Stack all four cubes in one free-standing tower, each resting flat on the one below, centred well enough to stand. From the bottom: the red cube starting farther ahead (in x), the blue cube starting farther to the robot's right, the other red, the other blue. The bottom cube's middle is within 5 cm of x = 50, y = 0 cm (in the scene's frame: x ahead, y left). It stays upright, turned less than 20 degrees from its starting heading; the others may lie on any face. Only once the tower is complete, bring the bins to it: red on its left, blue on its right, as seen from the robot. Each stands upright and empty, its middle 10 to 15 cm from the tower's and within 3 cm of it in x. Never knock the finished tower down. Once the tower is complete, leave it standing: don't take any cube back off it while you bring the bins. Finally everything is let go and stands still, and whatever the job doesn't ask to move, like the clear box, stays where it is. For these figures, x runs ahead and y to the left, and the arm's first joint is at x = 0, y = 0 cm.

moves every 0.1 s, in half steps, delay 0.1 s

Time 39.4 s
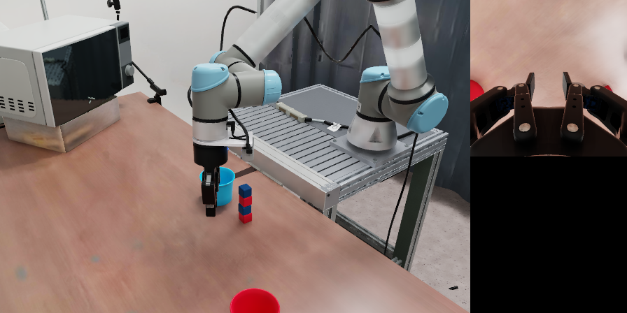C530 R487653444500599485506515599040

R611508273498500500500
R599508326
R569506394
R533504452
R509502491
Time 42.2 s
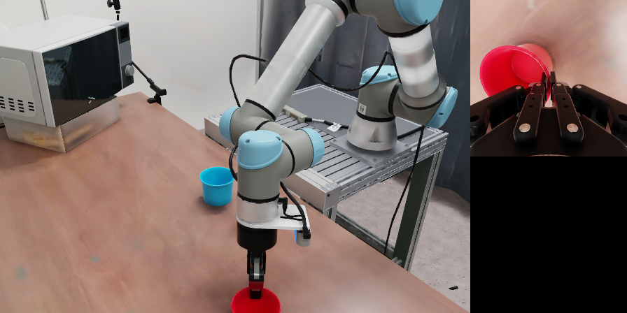C530 R509667402500599485505515599007

R516438561
R514454555
R507480522
hold
hold
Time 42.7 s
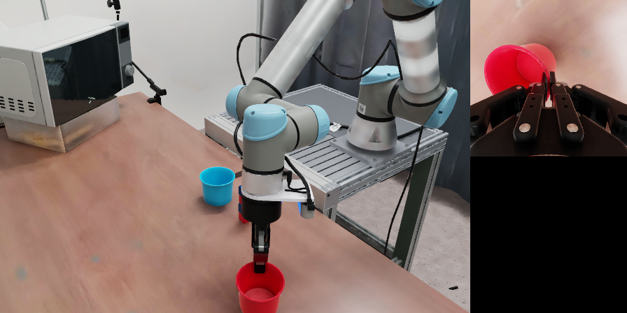C530 R511658410500599485505515599006

hold
R499500512
R501502546500504500494
R504504596500508500494
R513504637500512500494
R527506664500512500494
R543508671500514500494
R555512666500514502494
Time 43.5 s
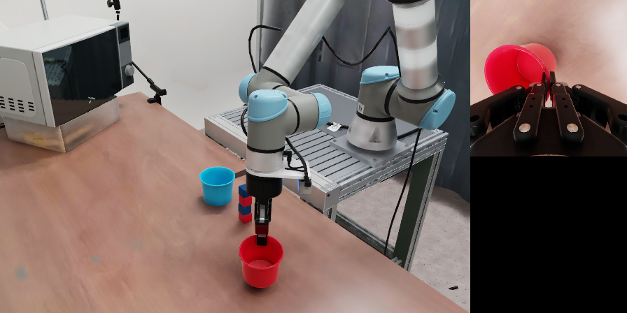C530 R515660440499599485513515598006

R561512646500512502494
R557512614500508500494
R537506573500506500494
R518502531
R503500508
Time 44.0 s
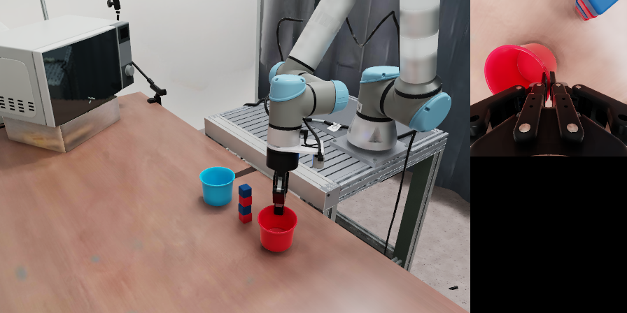C530 R526663463497599485519515597006

hold
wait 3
R500510500
R500522500
R500524500
R502518500
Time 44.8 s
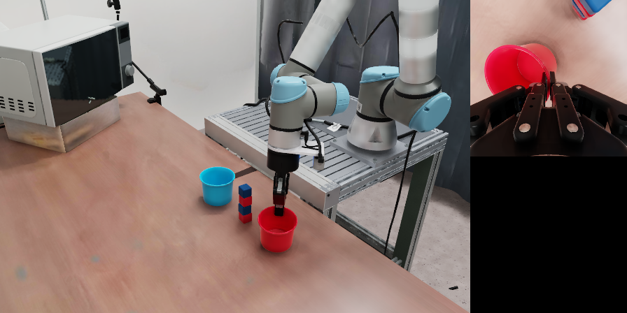C530 R526665463497599485519515597006

R502510500
R502508500
R502506500500500500533
R502504500500500500533
R502502500500500500533
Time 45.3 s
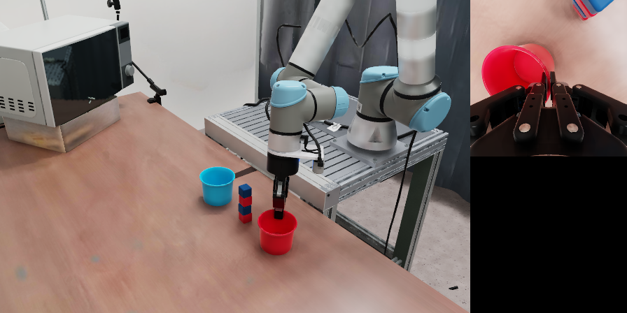C530 R526667463497599485519515597013

R502500500500500498520
R502488500500500498508
R500476500
R496446498
R496428498
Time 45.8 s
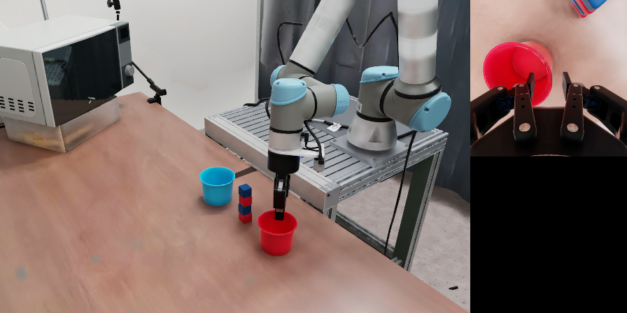C530 R526664464498599485520515597040

R496396498
R498378500
R498412500
R498462498
hold
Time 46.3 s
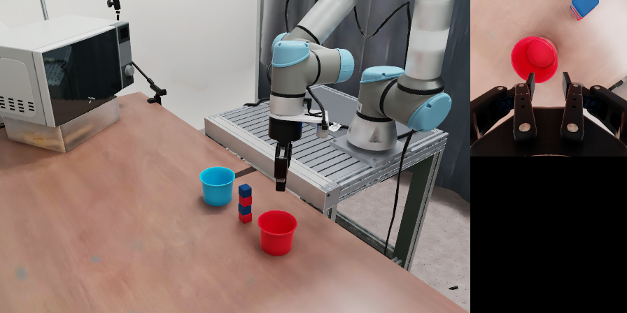C530 R526644464497599485520515597040

hold
hold
hold
hold
hold
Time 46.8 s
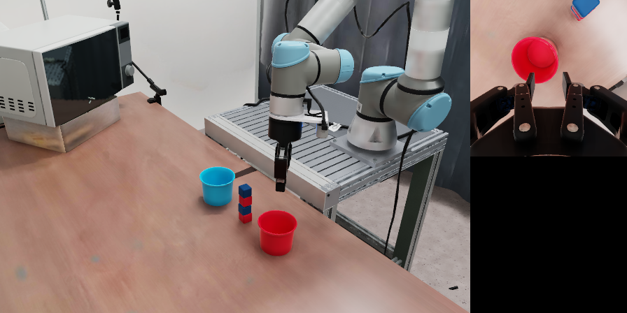C530 R526644463497599485520515597040

hold
hold
hold
hold
hold
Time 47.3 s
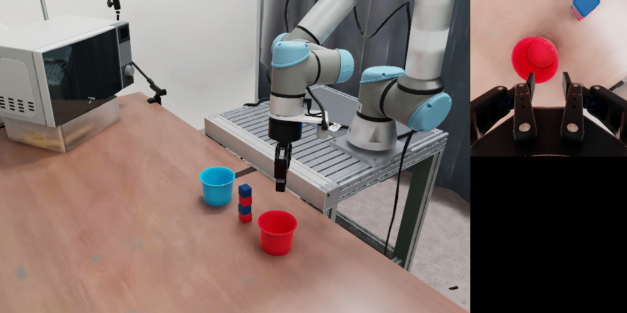C530 R526644463497599485520515597040

hold
hold
hold
hold
hold
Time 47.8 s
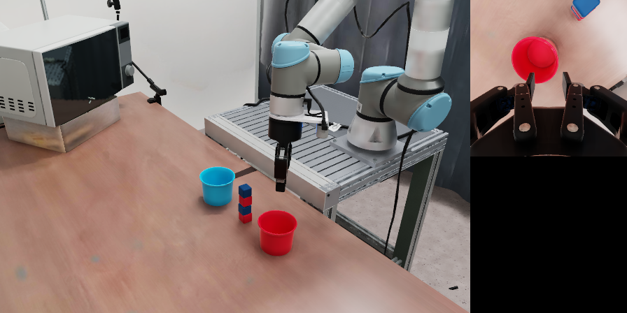C530 R526644463497599485520515597040

done
